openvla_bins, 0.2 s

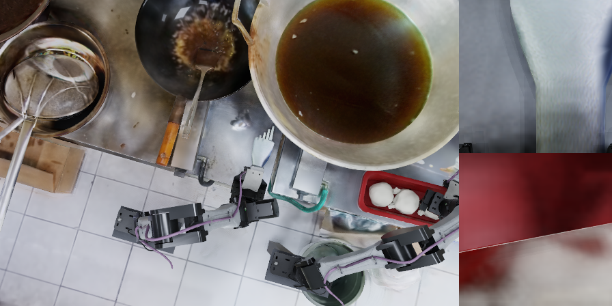R 663 181 1340, 0 13 99, 89 45 -6, 81. L 70 81 1370, 15 -58 80, 97 23 -1, 56. Camera 1384, 0 -12 -99

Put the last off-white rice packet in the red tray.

128 127 120 128 128 128 227 128 129 114 126 125 130 161
